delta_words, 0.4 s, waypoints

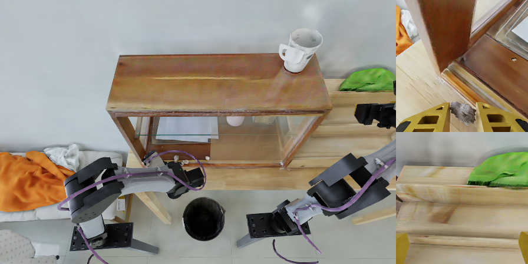R 517 580 411, -5 54 84, 100 -1 6, 93. L -180 830 317, -49 60 63, 76 -5 65, 18. Camera 889, -2 87 49, 100 3 0

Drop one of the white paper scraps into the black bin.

R right 0 L right 102 down 15 near 77 tipnear 10 cw 27 tipright 1 close 2
